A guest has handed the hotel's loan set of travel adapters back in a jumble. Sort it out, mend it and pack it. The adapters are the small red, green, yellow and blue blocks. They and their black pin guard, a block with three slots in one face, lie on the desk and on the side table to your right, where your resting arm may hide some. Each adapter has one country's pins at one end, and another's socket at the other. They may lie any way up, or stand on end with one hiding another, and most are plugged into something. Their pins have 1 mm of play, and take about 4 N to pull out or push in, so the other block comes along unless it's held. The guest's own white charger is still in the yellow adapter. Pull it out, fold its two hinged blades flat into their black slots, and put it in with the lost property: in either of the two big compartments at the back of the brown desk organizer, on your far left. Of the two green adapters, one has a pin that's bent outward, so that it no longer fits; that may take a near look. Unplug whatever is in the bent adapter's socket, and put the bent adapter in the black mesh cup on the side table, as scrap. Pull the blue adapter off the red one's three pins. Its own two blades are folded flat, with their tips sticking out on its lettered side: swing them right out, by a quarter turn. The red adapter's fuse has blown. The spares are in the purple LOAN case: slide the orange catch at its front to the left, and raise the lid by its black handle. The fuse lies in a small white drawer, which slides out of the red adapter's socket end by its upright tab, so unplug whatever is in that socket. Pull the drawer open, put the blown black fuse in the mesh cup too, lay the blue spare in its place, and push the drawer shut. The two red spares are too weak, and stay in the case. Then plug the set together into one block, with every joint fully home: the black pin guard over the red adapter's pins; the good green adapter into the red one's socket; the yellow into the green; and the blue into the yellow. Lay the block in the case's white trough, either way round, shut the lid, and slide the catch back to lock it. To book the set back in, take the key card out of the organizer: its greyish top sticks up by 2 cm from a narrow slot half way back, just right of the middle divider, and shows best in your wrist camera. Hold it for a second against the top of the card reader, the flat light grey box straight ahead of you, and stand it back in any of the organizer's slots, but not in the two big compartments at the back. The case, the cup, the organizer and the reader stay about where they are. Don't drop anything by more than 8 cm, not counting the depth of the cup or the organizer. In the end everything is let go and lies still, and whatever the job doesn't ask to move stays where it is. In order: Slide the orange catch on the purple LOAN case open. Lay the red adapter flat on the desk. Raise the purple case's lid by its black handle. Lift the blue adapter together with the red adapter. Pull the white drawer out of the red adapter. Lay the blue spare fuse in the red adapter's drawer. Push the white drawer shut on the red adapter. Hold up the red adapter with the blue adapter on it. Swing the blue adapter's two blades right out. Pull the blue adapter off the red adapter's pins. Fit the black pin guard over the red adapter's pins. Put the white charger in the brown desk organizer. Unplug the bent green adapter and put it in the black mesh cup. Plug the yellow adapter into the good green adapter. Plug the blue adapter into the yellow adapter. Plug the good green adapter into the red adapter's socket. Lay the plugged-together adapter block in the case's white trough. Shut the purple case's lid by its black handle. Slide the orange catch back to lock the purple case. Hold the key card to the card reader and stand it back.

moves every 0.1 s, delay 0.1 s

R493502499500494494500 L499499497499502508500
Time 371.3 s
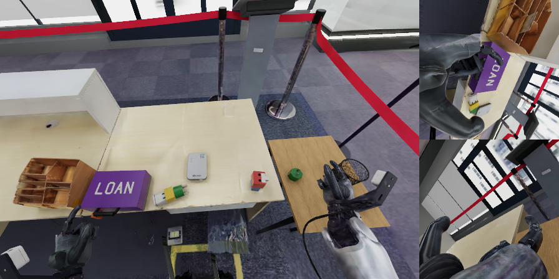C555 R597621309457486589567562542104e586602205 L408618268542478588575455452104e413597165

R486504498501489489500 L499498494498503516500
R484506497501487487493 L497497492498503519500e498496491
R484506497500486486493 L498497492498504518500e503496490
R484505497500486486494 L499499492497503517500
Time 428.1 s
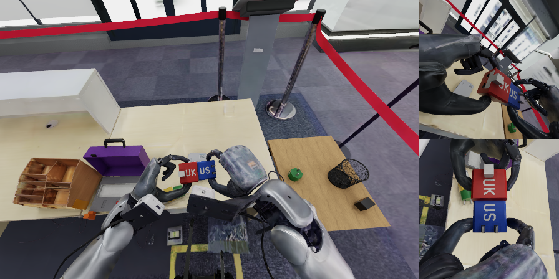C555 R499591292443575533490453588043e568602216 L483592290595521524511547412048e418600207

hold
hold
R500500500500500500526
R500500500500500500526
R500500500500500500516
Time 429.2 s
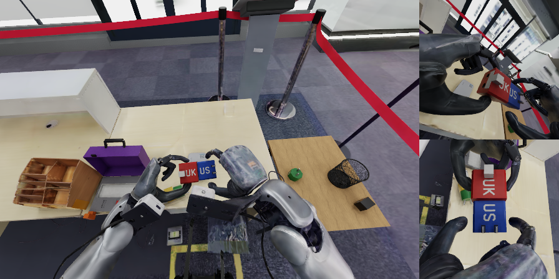C555 R499590292443575533489453588062e569602216 L483592290595521524511547412048e418600207

R518478490
R505477493500501500491
R494475496500501499491
R492479498501500500485
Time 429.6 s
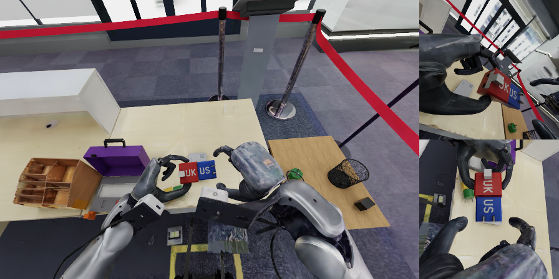C555 R503580288444576534490454588057e569602216 L483592290595521524511547412048e418600208

R491489497501500500481
R488495497500500499481 Le494499503
R488502497500500499481 Le493499504
R492508498500500499481 L498501501
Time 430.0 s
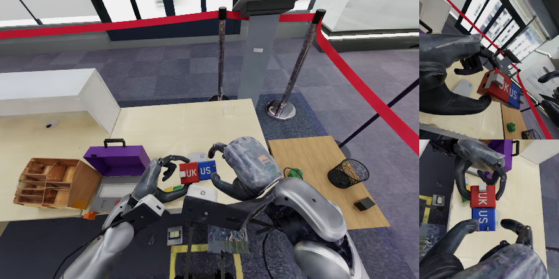C555 R499577287445576535490452587022e566601218 L483592290595521524511547412048e417600208

R494511497499500499490
R495510498
R496509498
R496507498
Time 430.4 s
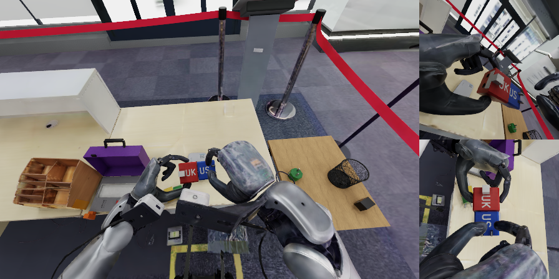C555 R497580287445576535490453588009e565601217 L483592290595521523511547412048e417600208

R497507498
R497506499500500499500
R497506499
R497506499
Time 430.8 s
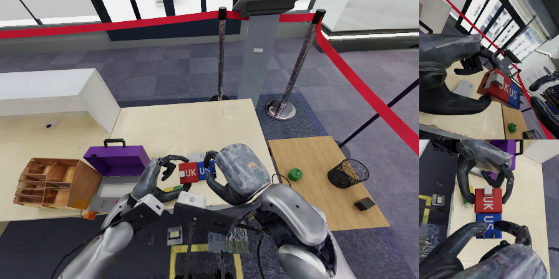C555 R496582287446576535490453587009e565602216 L483592290595521524511547412048e416600209

R498505499 Le495499503
R499503499 Le495499503
R499502499
R499502499
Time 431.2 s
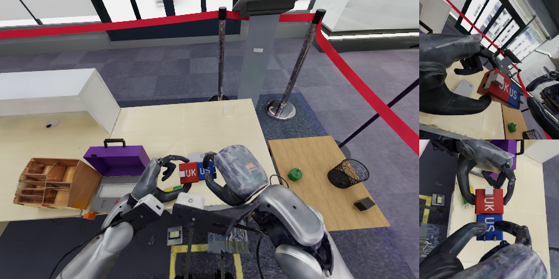C555 R496583287446576535490453587009e565602216 L483592290595521524511547412048e416600209

hold
hold
hold
hold
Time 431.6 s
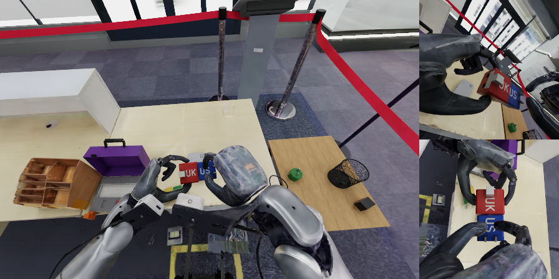C555 R496583286446577535489453588009e565602216 L483592290595521523511547412048e415600209

hold
R500509505
R500517510500499501500
R502515507
R504507504
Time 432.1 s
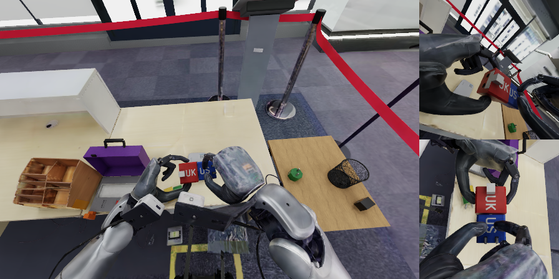C555 R496588289445576534489453587009e566602216 L483592290595521524511547412048e415600209

R507502503
R511501503
R513500502
R513500502
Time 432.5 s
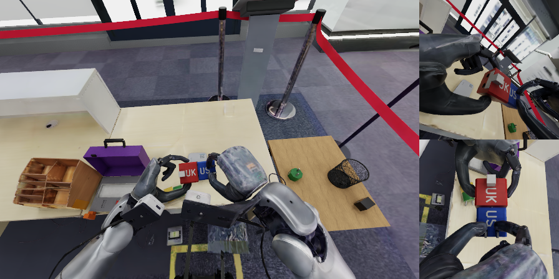C555 R499588289445576534489453587009e569602215 L483592290595521524511547412048e415599209

R513500503
R513500503
R511502503
R509504504
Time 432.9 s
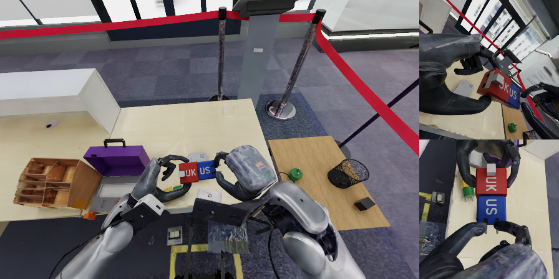C555 R503588290445576534489453587009e571602215 L483592290595521524511547412048e415599209

R505503503
R504503503
R503504503
R503505503
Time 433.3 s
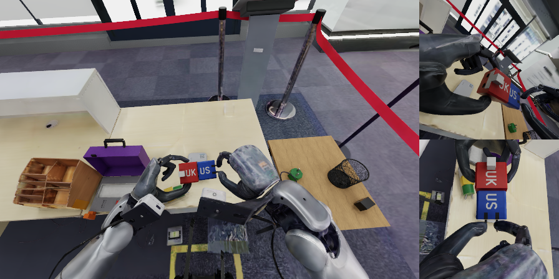C555 R504590291445576534489453587009e573602215 L483592290595521524511547412048e415599209

R502505503
R502506504
R502505504
R502503502
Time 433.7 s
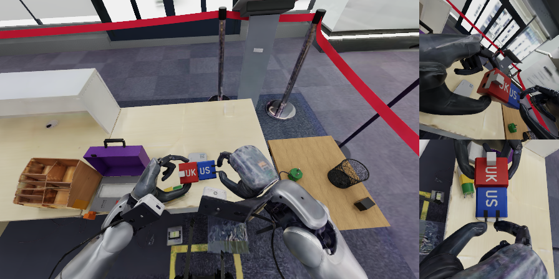C555 R504592292445576534489453587009e573602215 L483592290595521524511547412048e415599209

R502500501
R502500501
R502500501
R502500501
R502500501
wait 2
